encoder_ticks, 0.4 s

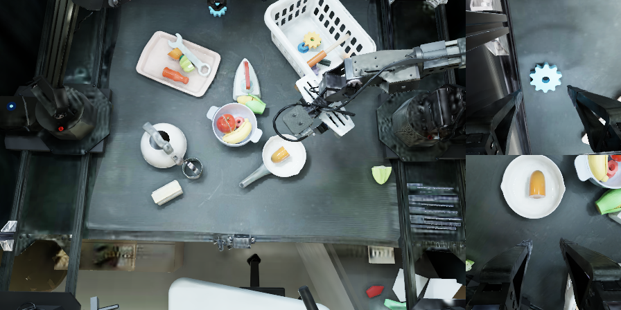R joints 1 -10 32 7 58 -38, -33 -154 131, -11 16 -98, 79 61 1, 35. L joints 44 42 -29 1 74 42, 376 84 50, 3 -3 -100, -100 -1 -3, 62. Camera -287 26 870, 22 0 -97, 2 -100 0
2061,1931,2412,2132,2706,1611,35,2545,2529,1720,2058,2892,2524,62

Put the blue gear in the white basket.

2061,1931,2412,2132,2706,1611,36,2543,2533,1730,2055,2891,2526,62
